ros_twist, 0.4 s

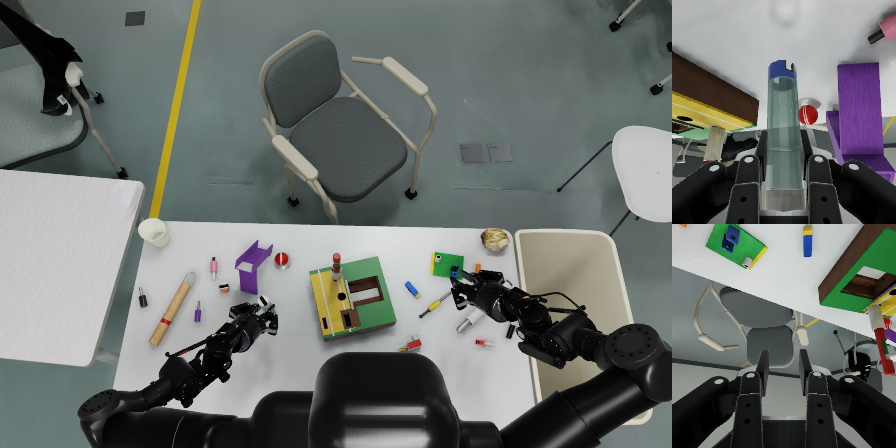R 392 -252 261, 58 38 -72, -55 83 -1, 30. L 327 237 125, 65 -25 -72, 33 94 -2, 29. Camera 28 29 1372, 41 3 -91, 6 -100 0

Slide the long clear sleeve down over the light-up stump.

right_twist: {linear: {x: 0.000, y: 0.000, z: 0.000}, angular: {x: 0.00, y: 0.00, z: 0.00}}
right_gripper: {position: 0.030}
left_twist: {linear: {x: 0.074, y: -0.090, z: 0.202}, angular: {x: -0.04, y: 0.04, z: -0.27}}
left_gripper: {position: 0.000}
